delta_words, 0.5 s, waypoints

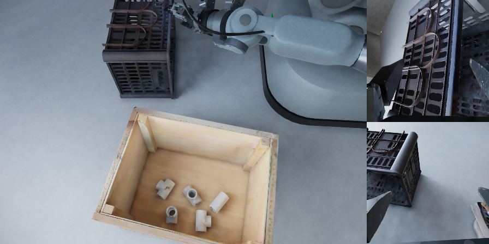R 70 464 1042, -80 57 -16, -21 -2 98, 101. L -41 554 671, -63 42 66, 63 77 12, 79. Camera 862, -2 89 46, 100 2 0

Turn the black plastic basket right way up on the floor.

L right 4 down 12 away 42 tipnear 3 cw 5 tipleft 4 close 1
